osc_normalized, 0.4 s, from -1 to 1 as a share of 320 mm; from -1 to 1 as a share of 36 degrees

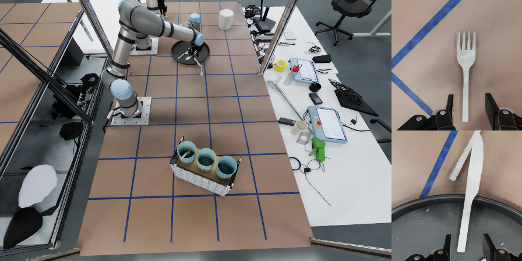R 472 165 53, 1 -1 -100, -89 -46 0, 40. L 150 854 51, 0 0 -100, 74 -67 0, 40. Camera 427 -1104 1022, 2 48 -88, 100 -4 0

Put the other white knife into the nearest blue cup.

[-0.003, 0.022, -0.045, -0.182, -0.076, -0.119, 0.09, 0.000, 0.000, 0.000, 0.000, 0.000, 0.000, 0.10]
